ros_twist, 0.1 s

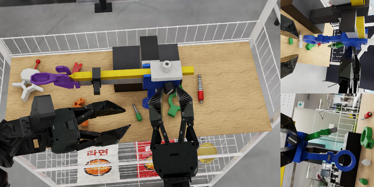R 517 -42 189, 100 -3 3, 3 98 -18, 22. L 507 56 79, 24 -91 -34, -97 -26 0, 35. Camera 239 38 774, 43 -3 -90, -8 -100 0

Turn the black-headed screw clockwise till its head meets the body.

right_twist: {linear: {x: 0.000, y: 0.000, z: 0.000}, angular: {x: 0.05, y: 0.00, z: 0.00}}
right_gripper: {position: 0.035}
left_twist: {linear: {x: 0.000, y: 0.000, z: 0.000}, angular: {x: 0.00, y: 0.00, z: 0.00}}
left_gripper: {position: 0.036}
